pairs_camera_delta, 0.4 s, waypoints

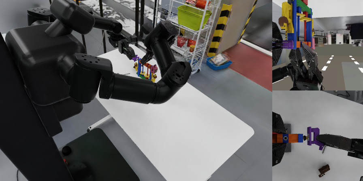R 48 -164 1154, -37 38 85, 71 -47 52, 18. L -14 -205 1201, 49 61 -63, 2 -73 -69, 7. Camera 924, 1 -73 -69

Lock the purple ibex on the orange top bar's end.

R: position x=-1 y=+0 z=+0 rotation rx=+0.0 ry=-0.3 rz=+0.2 grip=-18 | L: position x=+8 y=+1 z=-4 rotation rx=+0.1 ry=+0.3 rz=+0.9 grip=-7
